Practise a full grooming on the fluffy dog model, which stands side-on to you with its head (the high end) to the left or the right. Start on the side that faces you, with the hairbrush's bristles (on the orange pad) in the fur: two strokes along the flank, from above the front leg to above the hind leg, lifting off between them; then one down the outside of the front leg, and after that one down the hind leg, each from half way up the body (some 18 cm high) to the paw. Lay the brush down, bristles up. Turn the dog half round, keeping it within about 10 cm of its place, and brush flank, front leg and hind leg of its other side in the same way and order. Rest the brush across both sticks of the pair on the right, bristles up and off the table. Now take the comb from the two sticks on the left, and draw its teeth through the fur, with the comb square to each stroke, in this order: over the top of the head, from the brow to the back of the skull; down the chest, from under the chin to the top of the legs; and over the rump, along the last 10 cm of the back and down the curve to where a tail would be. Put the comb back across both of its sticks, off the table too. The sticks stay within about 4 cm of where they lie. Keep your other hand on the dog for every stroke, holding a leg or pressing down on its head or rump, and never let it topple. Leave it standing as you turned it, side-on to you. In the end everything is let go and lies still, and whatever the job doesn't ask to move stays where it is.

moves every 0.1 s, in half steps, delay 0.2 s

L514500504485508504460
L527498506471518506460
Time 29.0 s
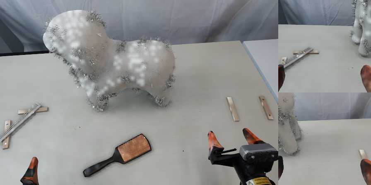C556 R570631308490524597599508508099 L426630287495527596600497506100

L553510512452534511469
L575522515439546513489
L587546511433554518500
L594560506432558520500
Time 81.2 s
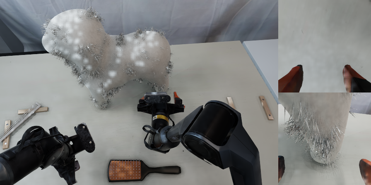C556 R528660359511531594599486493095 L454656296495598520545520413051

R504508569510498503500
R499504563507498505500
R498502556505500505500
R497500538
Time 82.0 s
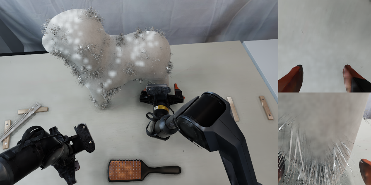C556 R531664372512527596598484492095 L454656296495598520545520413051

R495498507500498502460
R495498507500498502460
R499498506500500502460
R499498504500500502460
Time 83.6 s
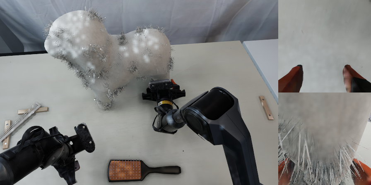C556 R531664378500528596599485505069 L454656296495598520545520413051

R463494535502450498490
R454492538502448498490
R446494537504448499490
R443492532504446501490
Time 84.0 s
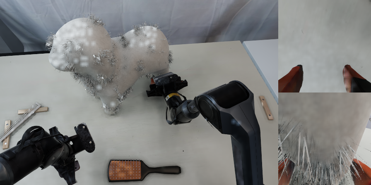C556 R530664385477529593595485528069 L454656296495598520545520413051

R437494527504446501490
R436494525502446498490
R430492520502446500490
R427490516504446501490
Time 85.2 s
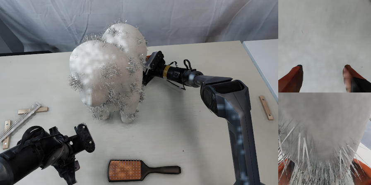C556 R504664400418530548546485588069 L454656296495598520545520413051

R419490462501452506490
R427488459501458506490
R445488462501470506490
R462490466499478506490
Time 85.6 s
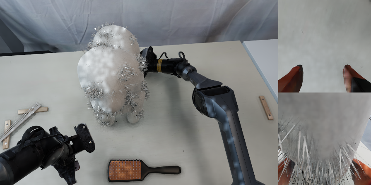C556 R493664400408529527524485596069 L454656296495598520545520413051

R472490470499484506526
R476488472499488506526
R478490473499488506522
R481490479501492504500
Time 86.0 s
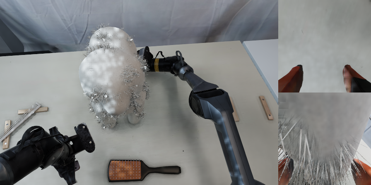C556 R490664399406528521517485597081 L454656296495598520545520413051

R484492486502494502500
R488494488
R487494490
R521486483
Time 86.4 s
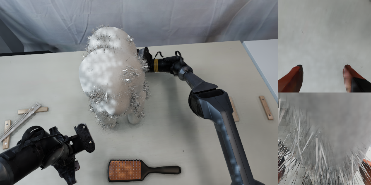C556 R489664397406528518515485598094 L454656296495598520545520413051

R556480478
R580476481502500500500
R592474493502504500500
R572484506502508498500
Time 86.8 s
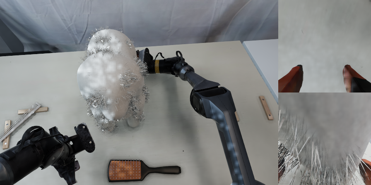C556 R491662393405527515512486598094 L454656296495598520545520413051

R547498511500508498500
R527508512498508498500
R521510511496506497500
R520510513496506497500
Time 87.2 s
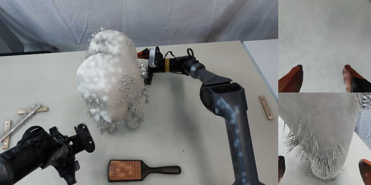C556 R499658391405526516512484598094 L454656296495598520545520413051

R520510513498506498500
R518508513498506498500
R515508510
R507508507
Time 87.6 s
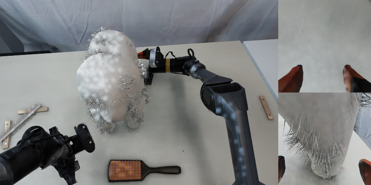C556 R500658392405526516512484598094 L454656296495598520545520413051

R503508505
R502506502
R500506500
R500506500
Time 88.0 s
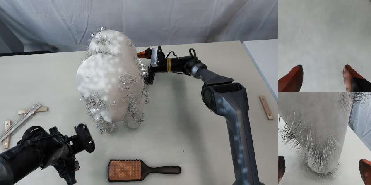C556 R501658393405527518514484598094 L454656296495598520545520413051

R500504500
R500504500
hold
hold
hold
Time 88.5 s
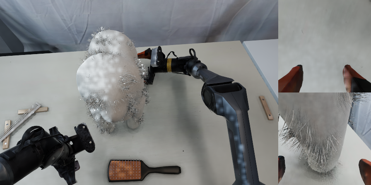C556 R501659393405527518514485598094 L454656296495598520545520413051

hold
hold
R527494522503516496500 L484494524512488498540
R554490542503532492500 L467488546525476494540
R589450543509544491500 L466460584549472481529
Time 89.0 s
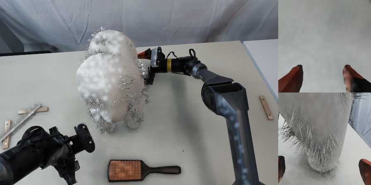C556 R501659393406528518514485598094 L453656296495598521546521414058

R610406536517546494500 L472436607569476472509
R607360518527544498500 L488396624584490466500
R594338506530542502500 L502368626590502467500
R596340508530550502500 L510342615591516473500
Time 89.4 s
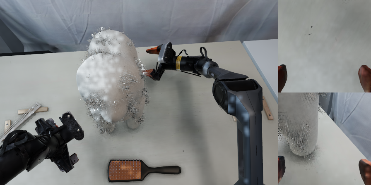C556 R515652398413531539534480592094 L448650309500589546560537429094

R605350515526558502500 L511328603590522477500
R618362525522568501500 L511332591584528480500
R586410519514550502500 L513380561559524486500
R588412519512552504500 L522376558555532482500
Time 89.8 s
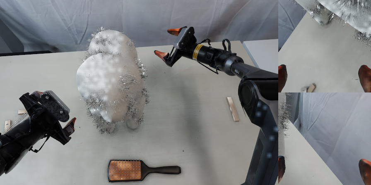C556 R531627401428523566558467575094 L448627328515555582564558449094

R589412513509554505500 L518402573532532460500
R602398509509560507500 L508420596515532438500
R589406501507552509500 L493474614484520419500
R572426494505540509500 L480516624461506407500
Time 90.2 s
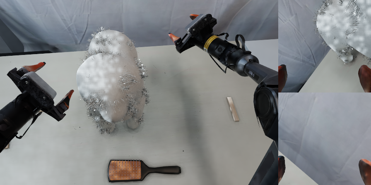C556 R546612404452517586578464551094 L449609340534527590566562457094

R542460492501524504500 L472580621446496423500
R519484493500512502500 L472630611441494445500
R507496495 L498670583447510472500
R501498494 L521686562453522487500
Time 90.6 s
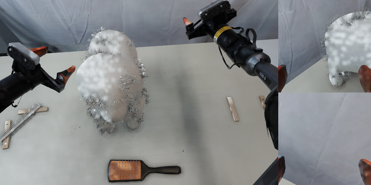C556 R557601405471513595589466532094 L446614359548526584583518447094

R497496493 L552682546470542498500
R497496493 L569676540481554503500
R497496495 L567626554509560507500
R496496497 L561582569531564509500
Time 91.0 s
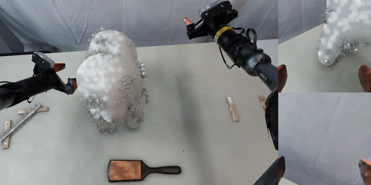C556 R558601405472514595589467531094 L448645370560542568576497435094

R496498499 L539526566542552506500
R496498499 L522496554540542506500
L512488530526524504500
L506490513514512502500
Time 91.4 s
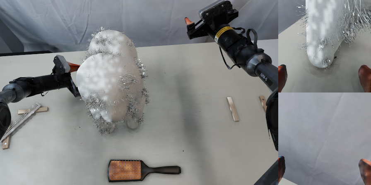C556 R558600404472514595589466531094 L456659380577538552553508416094

L501498504506504501500
hold
hold
hold
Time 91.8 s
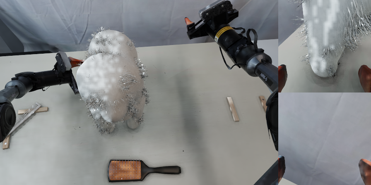C556 R558600404472514595589466531094 L457658382580535549546515413094

hold
hold
hold
hold
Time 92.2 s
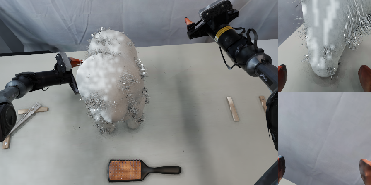C556 R558600404472514595589466531094 L457658382580534548546516413094

L521512511
L544526520498502500500
L555526528
L560520531
L552512530
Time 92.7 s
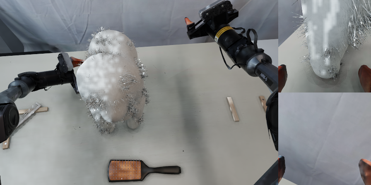C556 R558600404472514595589466531094 L460660384581534548545517412094

L542510528
L525508520
L513506510
L505504505
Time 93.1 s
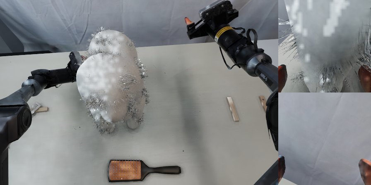C556 R558600404472514595589466531094 L468662388582534547544517412094

L503502505
L503502505498496500460
L503502505498496500460
L503502505498496500460
